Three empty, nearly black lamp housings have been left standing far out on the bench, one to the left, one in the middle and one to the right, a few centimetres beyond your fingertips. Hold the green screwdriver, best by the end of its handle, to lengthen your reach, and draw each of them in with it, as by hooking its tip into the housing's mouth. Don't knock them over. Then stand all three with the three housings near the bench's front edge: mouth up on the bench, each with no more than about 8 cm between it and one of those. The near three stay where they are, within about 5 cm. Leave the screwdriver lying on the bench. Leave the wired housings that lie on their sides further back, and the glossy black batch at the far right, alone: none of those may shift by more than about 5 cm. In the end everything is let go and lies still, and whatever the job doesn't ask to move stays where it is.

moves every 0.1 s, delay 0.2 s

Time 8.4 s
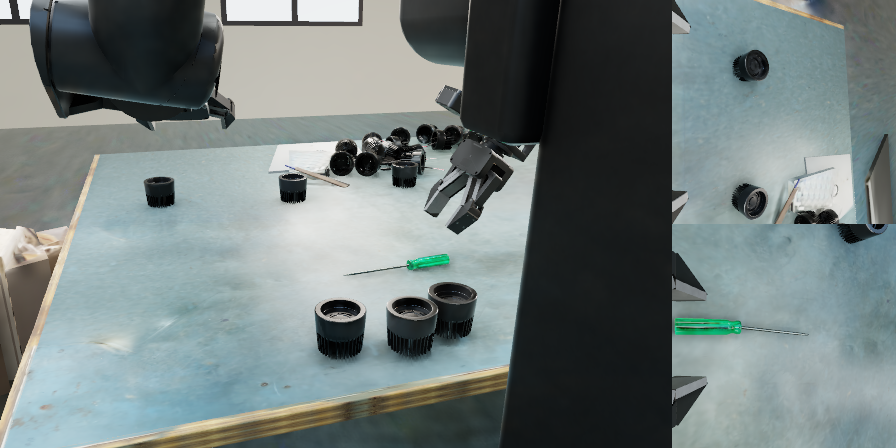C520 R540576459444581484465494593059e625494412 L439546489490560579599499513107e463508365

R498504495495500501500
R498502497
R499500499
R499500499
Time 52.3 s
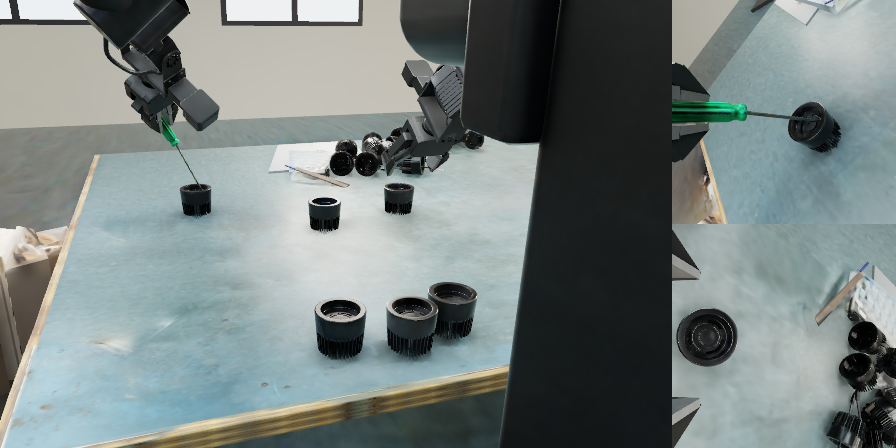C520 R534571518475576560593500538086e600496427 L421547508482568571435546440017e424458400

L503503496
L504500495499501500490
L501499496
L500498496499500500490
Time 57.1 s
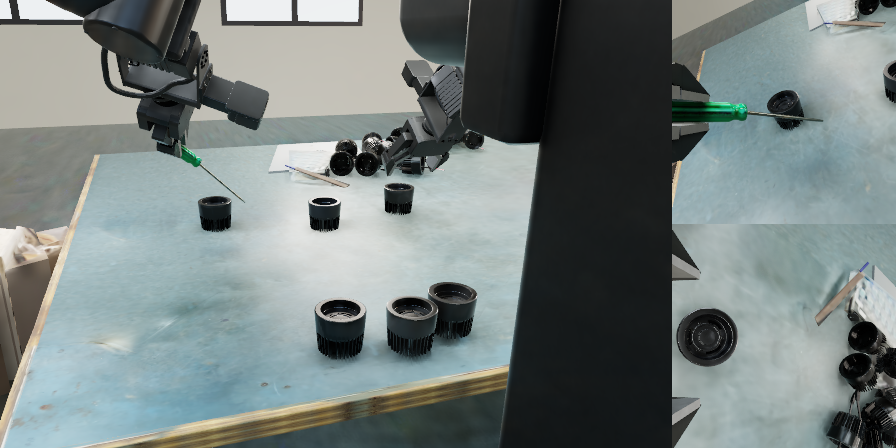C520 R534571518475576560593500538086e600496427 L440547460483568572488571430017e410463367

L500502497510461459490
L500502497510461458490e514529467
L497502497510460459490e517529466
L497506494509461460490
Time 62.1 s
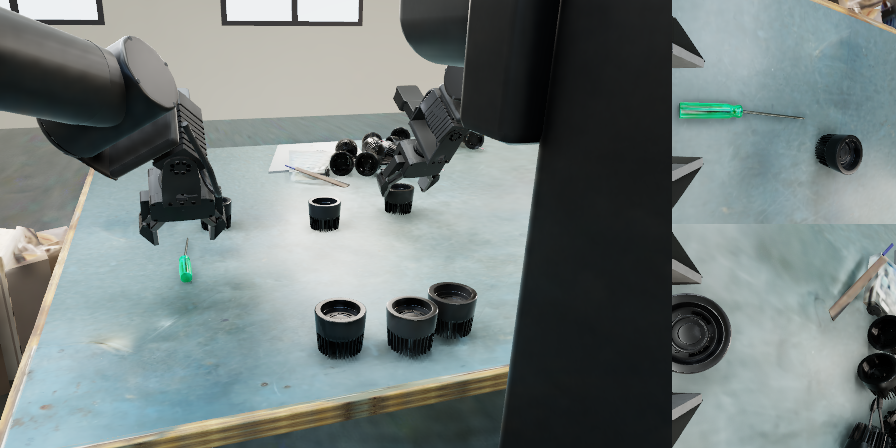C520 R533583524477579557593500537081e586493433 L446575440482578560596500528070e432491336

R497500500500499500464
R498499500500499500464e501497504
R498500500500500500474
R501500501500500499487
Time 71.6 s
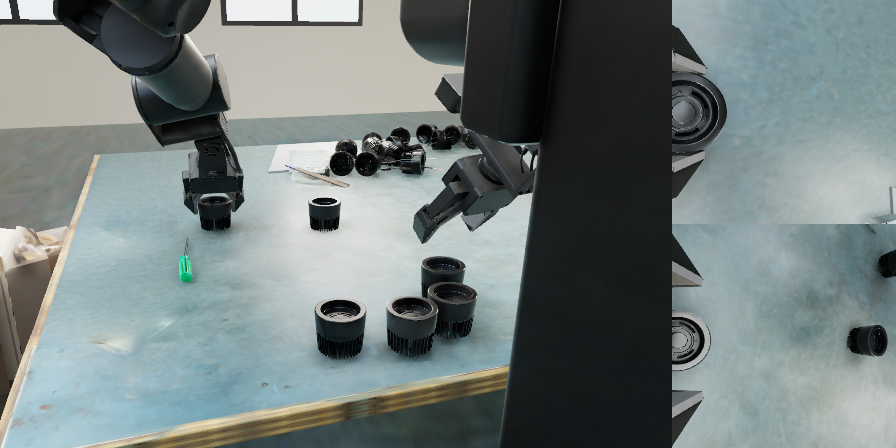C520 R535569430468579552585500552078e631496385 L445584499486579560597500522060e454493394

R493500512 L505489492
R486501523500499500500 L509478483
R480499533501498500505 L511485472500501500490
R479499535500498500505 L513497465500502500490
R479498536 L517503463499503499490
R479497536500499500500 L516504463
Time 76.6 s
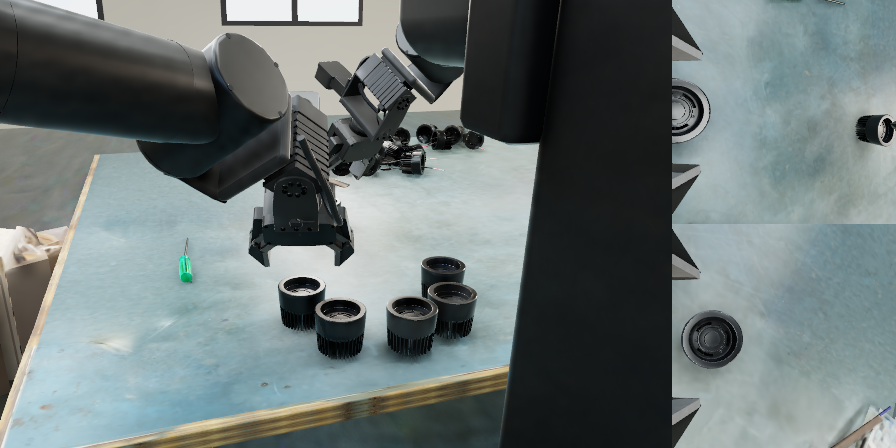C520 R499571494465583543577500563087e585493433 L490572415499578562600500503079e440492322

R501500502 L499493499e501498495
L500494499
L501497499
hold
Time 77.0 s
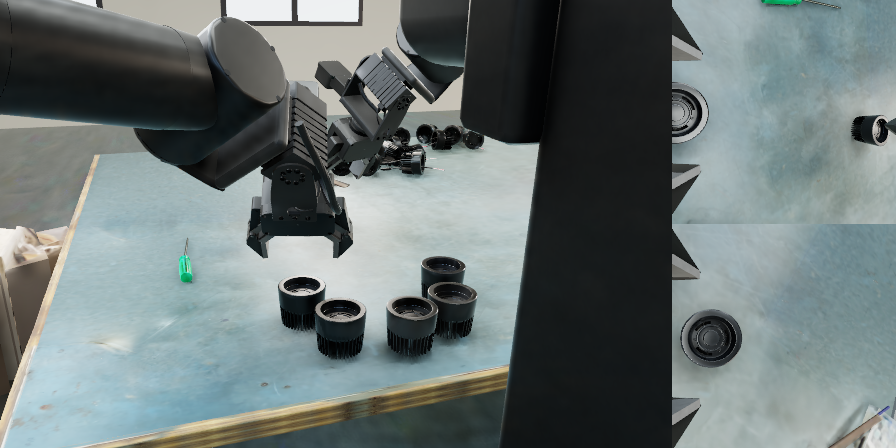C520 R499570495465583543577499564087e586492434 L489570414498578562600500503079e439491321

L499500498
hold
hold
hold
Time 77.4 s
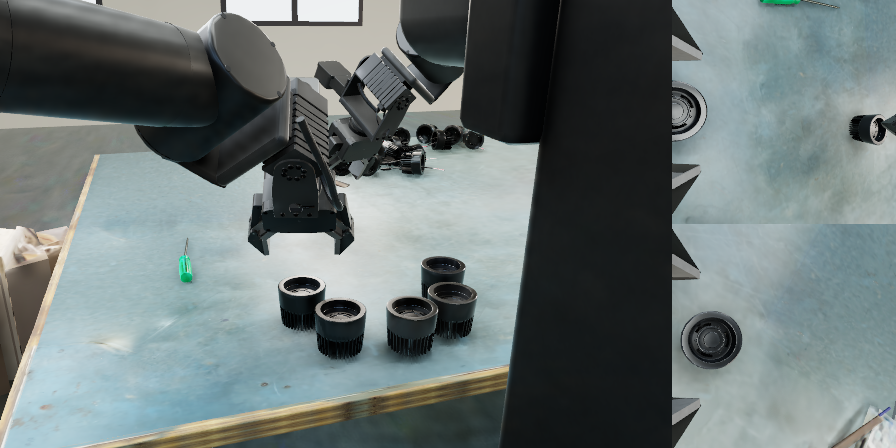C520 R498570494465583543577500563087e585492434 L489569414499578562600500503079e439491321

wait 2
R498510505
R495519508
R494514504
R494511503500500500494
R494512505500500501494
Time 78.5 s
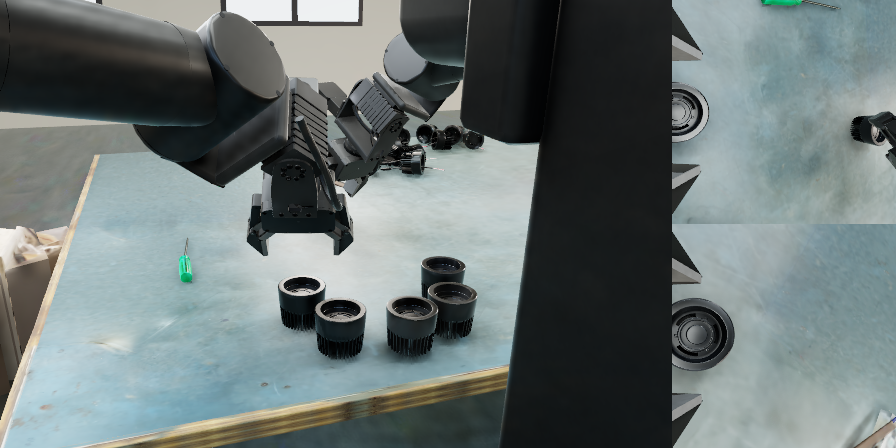C520 R496580499465583543578500563082e577491434 L489569414498578562600500503079e439490321

R496505502
R495506501
R496506502
R495506501
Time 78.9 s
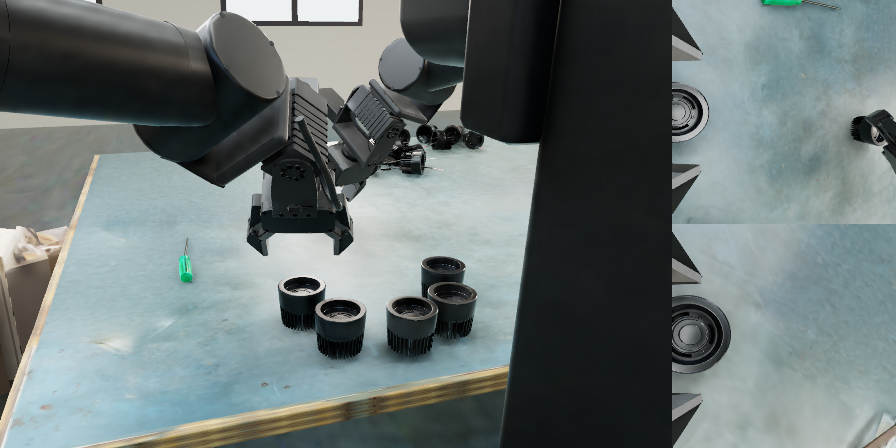C520 R496582500465583543577500563082e573490434 L489569414498578562600500503079e439490321

R496504501
R497501499500500500464e497496503
R498499499500500501464e500497504
R500499501501499500473
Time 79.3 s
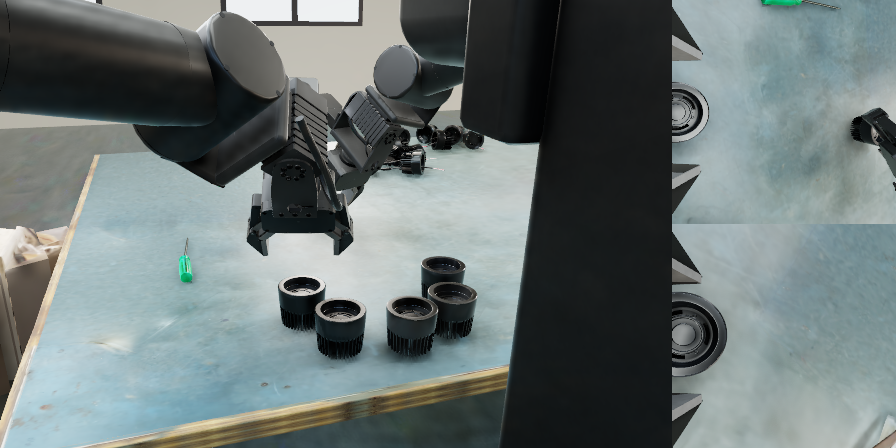C520 R495585500465583543578500563077e569489433 L489569414498579562600500503079e439490321

R500500501500500500486
R499500499500500500486
R499500499500500500486
hold
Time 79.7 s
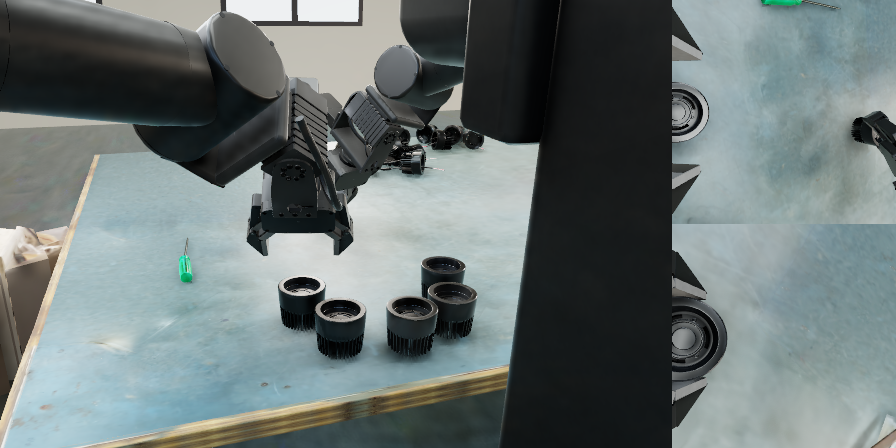C520 R495584501465583544578500563060e569488434 L489569414498579562600500503079e439490321

hold
hold
hold
hold
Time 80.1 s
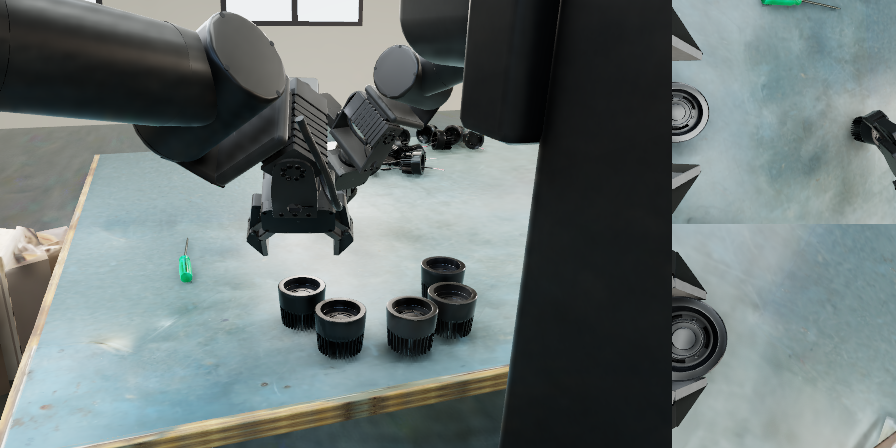C520 R494584500465583543578500563060e570489434 L489569414498579562600500503079e439490321

R502489491 L487497501500499500508
R504478482500499500490 L473493502500498500508
R505484472499496501490 L464491504500497501512
R507494467500495501490 L464491503500497501508
R509500463499495500490 L464491503501497500505
R506501475499497500490 L477494502
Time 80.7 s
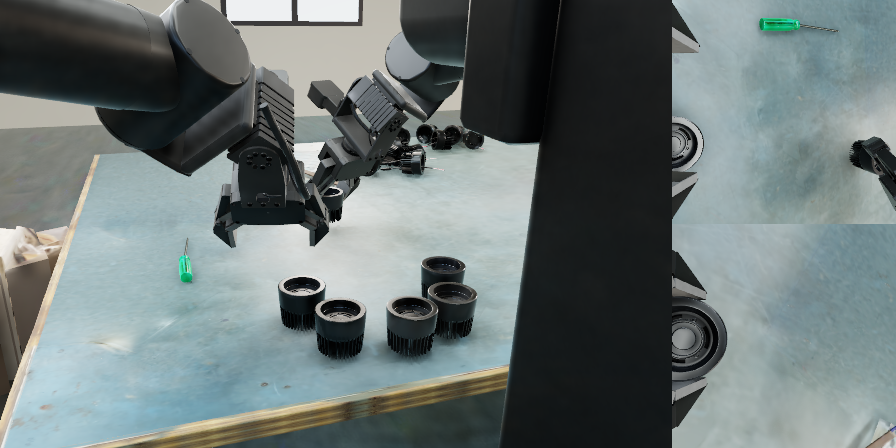C520 R496578493464583543576499565060e581491434 L479567415496579561600500506090e434486320

R505501476500497500490 L477495501500498501507
R506500469500496500490 L472492502500497500507
R509502461499494500490 L463490504500497501506
R506502475499496500490 L476494502
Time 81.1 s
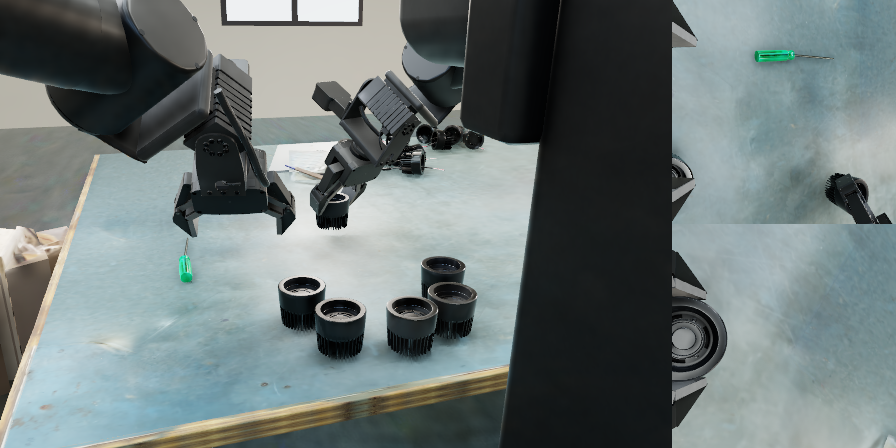C520 R498578482462583541573499569060e589494432 L468564416494579561600500510096e428480320

R506502476500497500490 L482495502501499500507e495491497
R507500469500496500490 L482496501500498499507e495491497
R509502460499494500490 L477495501500497500505
R506502475500496500490 L486497501
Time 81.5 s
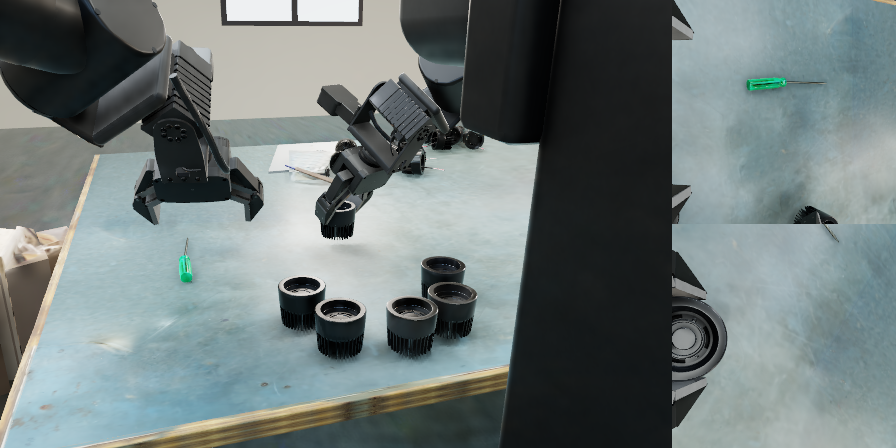C520 R500578471459583539569500573060e596496429 L458561417493579561599500512103e424475320

R506501476500497500490 L490498500
R507499470500496500490 L491498500
R509501462499495500490 L488497501500499501500
R506502475500497500490 L492499501
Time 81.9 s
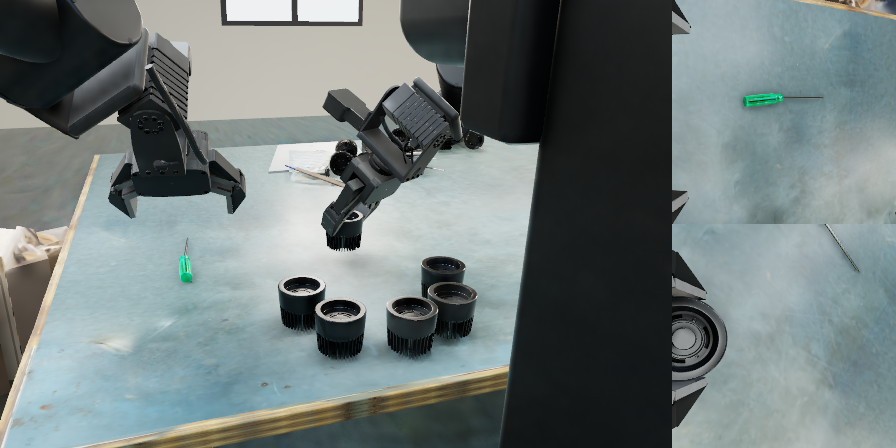C520 R502578459457583536564500576060e602497425 L453560417491579561599500514107e421471320

R506501476500497500490 L495499501
R507500469500495500490 L496500501
R509501462500494500490 L496499501
R506501475500497500490e509504488 L497500500
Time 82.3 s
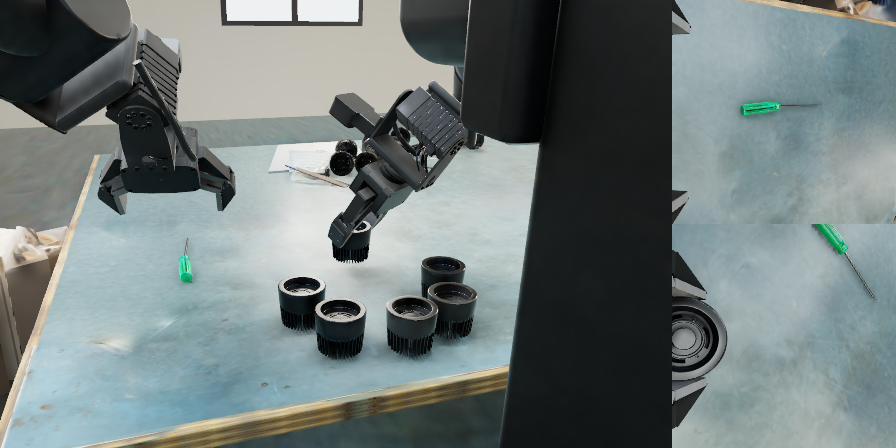C520 R505578448455583534560500580060e606497422 L450559418490579561599501515107e420470320

R505500475499497500490e508504488
R506499470499496500490
R508500463500495500490
R507501475500497500490
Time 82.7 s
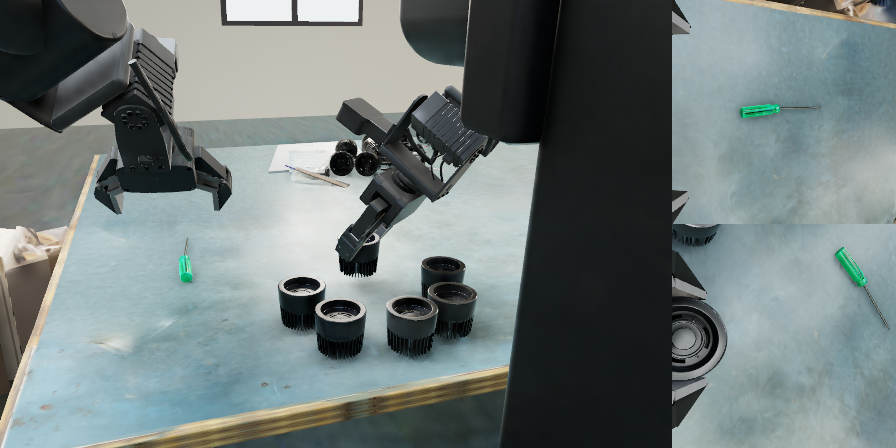C520 R507578436453583531556500583060e610498418 L449559418490579561599501515107e420469321

R506502474499497500490
R507501470500496500490
R508502465499495500490
R505509476499497500490
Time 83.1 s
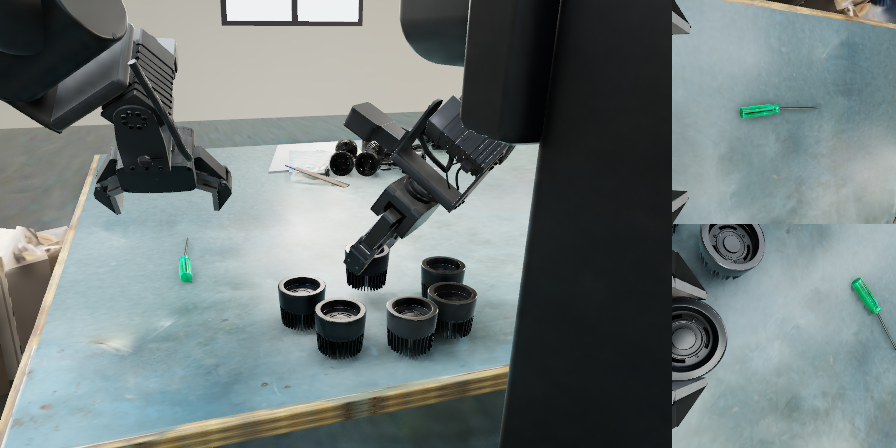C520 R509578426452583529551500586060e613499415 L449559418490579561599500515107e420469321

R503516487
R502516493
R500511496
R499504499500499500514
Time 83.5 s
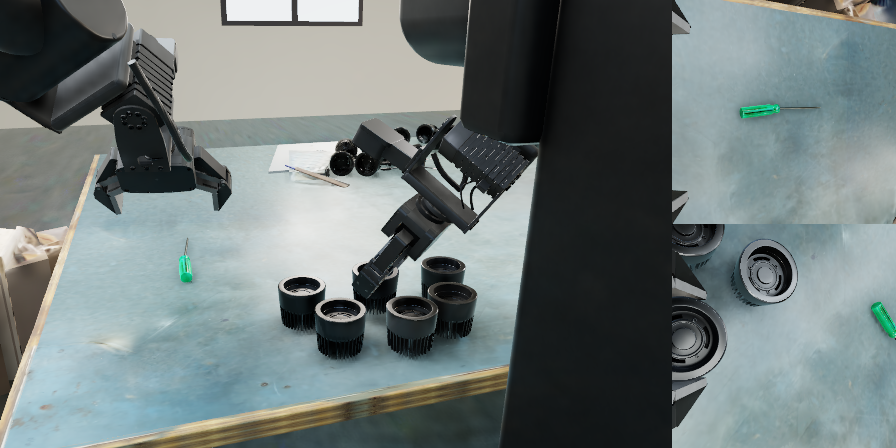C520 R511582418451583527549500587060e615500412 L449559418490579561599500515107e420469321

R499501498
R499500498500499500508
R499499499
R499484499
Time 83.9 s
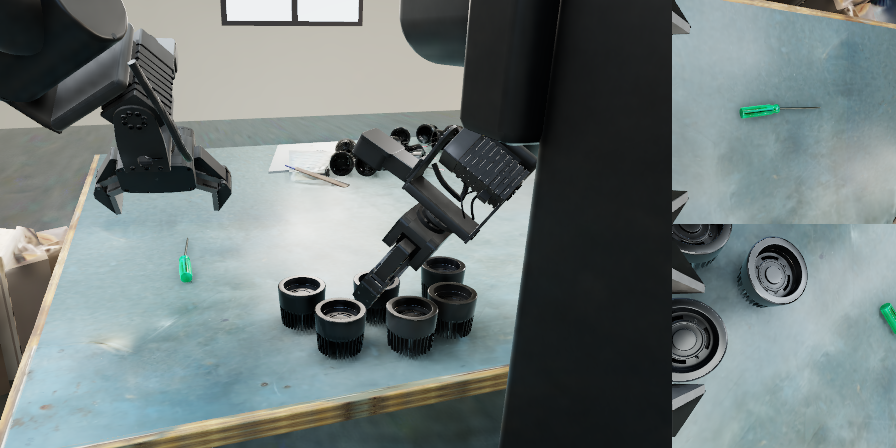C520 R511584417451583527548500588071e614500412 L449559418490579561599500515107e420469321

R499470499
R498463503501500501536e510496500
R499465503501500501536e508497499
R500469500500501500526
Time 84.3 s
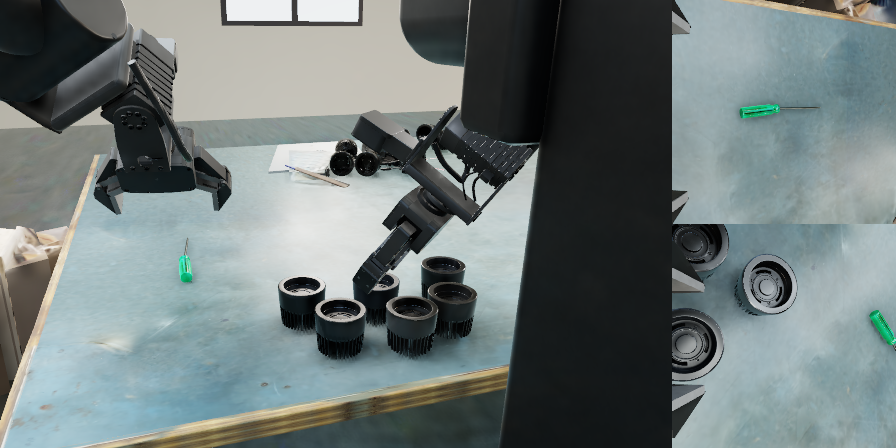C520 R511577416451583526547500588075e616499412 L449559418490579561599500515107e420469321

R501478501500501500509
R500481502
R501484502
R500486502
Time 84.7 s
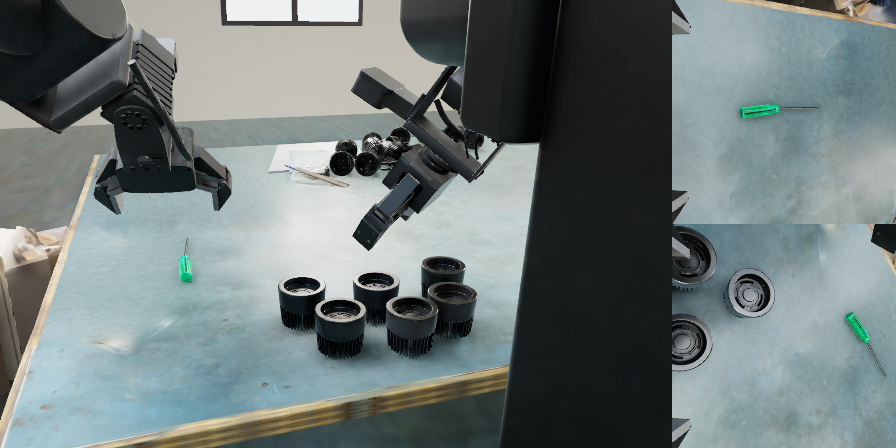C520 R511566416451583527548500588106e618498413 L449559418490579561599500515107e420469321

R500488502
R501491502
R500492502
R501492502
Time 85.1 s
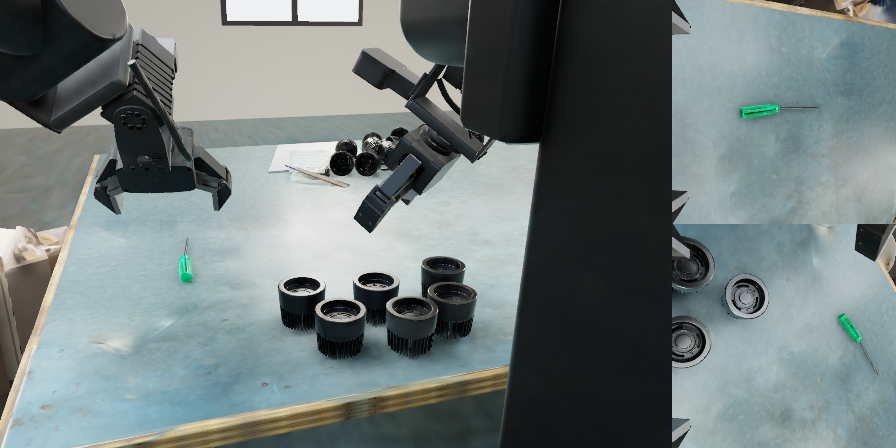C520 R511561416451583527548500588106e618497413 L449559418490579561599500515107e420469321

R500492502
R500492502
R500495502
R500498502
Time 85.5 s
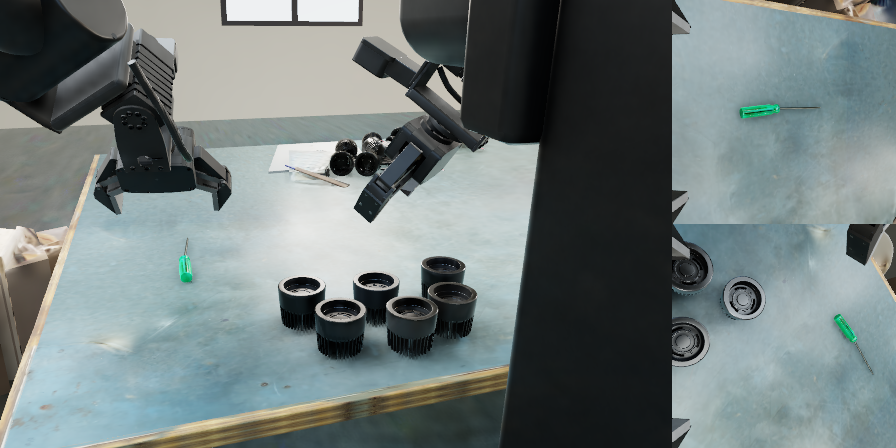C520 R511558416451583527548500588106e618497414 L449559418490579561599500515107e420469321

hold
hold
hold
hold
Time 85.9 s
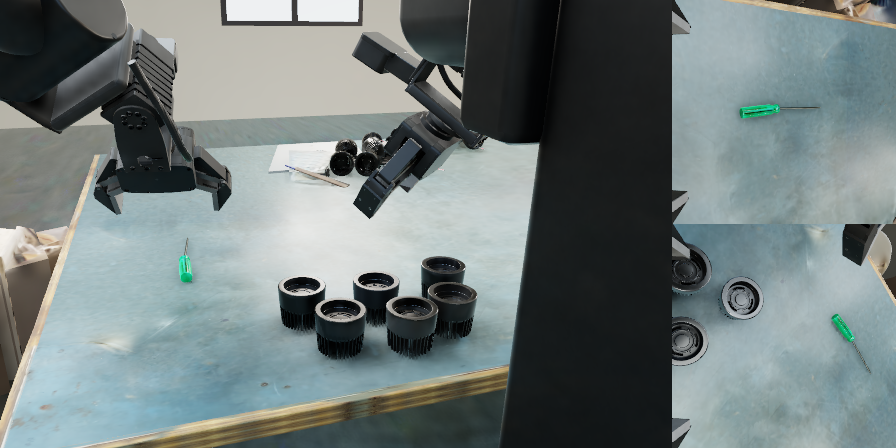C520 R511557417451583527548500588106e618497414 L449559418490579561599500515107e420469321

hold
hold
hold
hold
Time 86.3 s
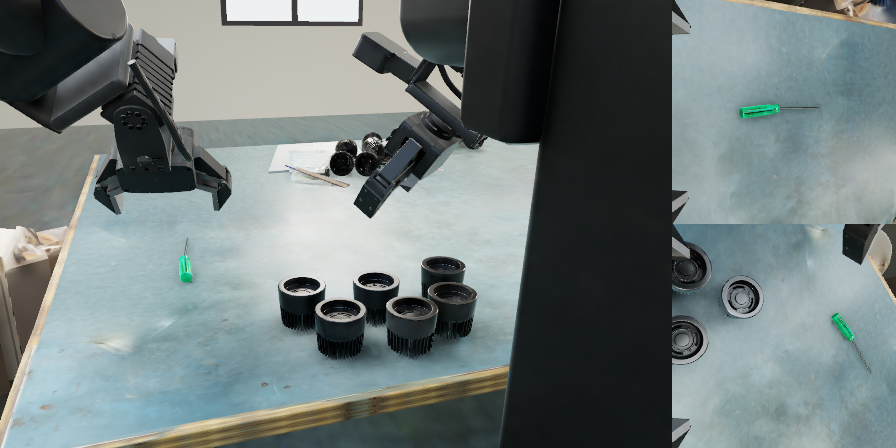C520 R511557417451583527548500588106e619497414 L449559418490579561599500515107e420469321

hold
hold
hold
hold
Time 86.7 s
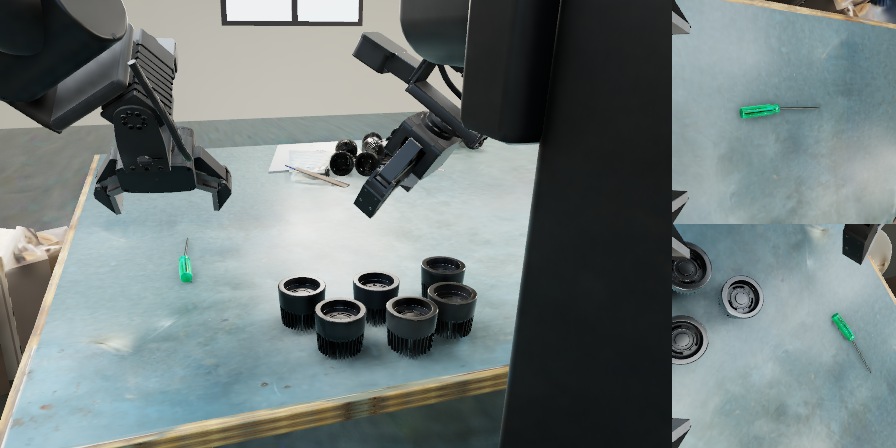C520 R511557417451583527548500588106e619497414 L449559418490579561599500515107e420469321

hold
hold
hold
hold
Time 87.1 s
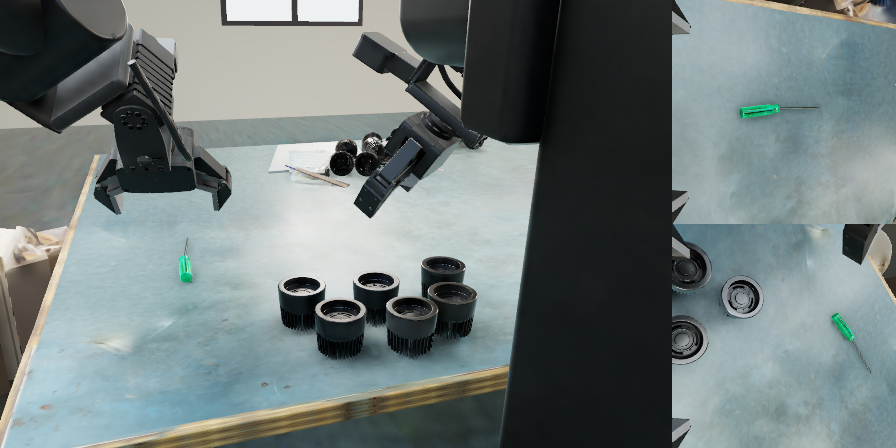C520 R511557417451583527548500588106e619497414 L449559418490579561599500515107e420469321

done
